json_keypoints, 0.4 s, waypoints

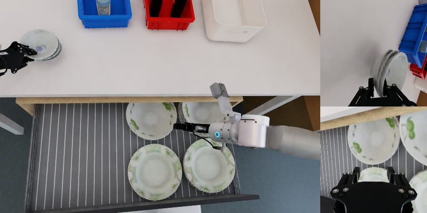R 323 -14 12, 26 40 -88, -1 -91 -42, 50. L 533 450 62, 57 -47 -67, 52 -43 74, 15. Camera 150 195 728, 32 -18 -93, -5 -98 17
{"right": {"points": [291.1, -62.6, 116.9, 323.0, 17.6, 26.5, 322.1, -45.8, -3.0]}, "left": {"points": [464.4, 506.6, 143.0, 541.8, 442.4, 75.2, 523.6, 457.5, 49.2]}}

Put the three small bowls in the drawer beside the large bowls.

{"right": {"points": [291.3, -62.7, 116.7, 323.1, 17.9, 26.5, 322.2, -46.4, -3.4]}, "left": {"points": [311.9, 455.7, 126.0, 383.6, 388.2, 56.7, 374.3, 397.0, 41.4]}}
